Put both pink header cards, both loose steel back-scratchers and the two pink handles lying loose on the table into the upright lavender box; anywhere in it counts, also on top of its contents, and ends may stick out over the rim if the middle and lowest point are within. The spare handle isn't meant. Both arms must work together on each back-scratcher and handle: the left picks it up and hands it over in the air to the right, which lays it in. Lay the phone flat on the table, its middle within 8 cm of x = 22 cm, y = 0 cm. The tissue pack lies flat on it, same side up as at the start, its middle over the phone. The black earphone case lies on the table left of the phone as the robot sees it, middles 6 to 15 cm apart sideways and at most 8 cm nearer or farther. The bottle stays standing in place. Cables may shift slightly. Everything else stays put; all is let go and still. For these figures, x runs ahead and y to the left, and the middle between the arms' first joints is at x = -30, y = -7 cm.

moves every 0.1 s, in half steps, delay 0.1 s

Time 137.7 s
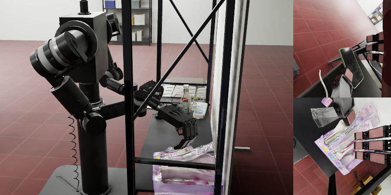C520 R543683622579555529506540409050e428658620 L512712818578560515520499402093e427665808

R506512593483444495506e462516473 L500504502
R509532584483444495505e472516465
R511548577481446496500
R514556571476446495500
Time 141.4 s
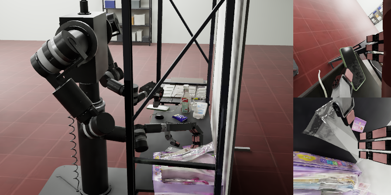C520 R551719665531568567587509451064e436660599 L512713818578560515520499402093e428665808

R500504500
R500504500
R500504500
R500504500
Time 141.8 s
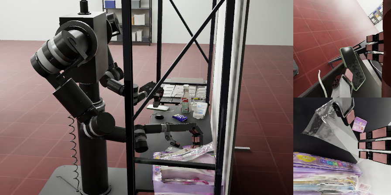C520 R551720665531568567587509451064e436660599 L512713818578560515520499402093e428665808

R500500500
hold
hold
hold
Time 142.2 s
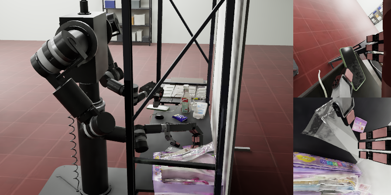C520 R551720665531568567587509451064e436660599 L512713818578560515520499402093e428665808

hold
R495502505
R488502511
R480502522
R474502532
R471500537
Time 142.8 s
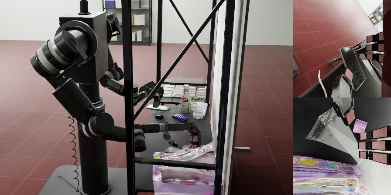C520 R549720667531568566587509451064e434660601 L512713818578560515520499402093e428665808

R500500500
R500500500500500500500
R495498505
R490502512
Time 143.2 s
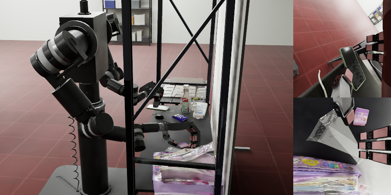C520 R547720669532568566587508451064e433661602 L512713818578560515520499402093e428665808

hold
hold
R494498509
R487498517
R484500524
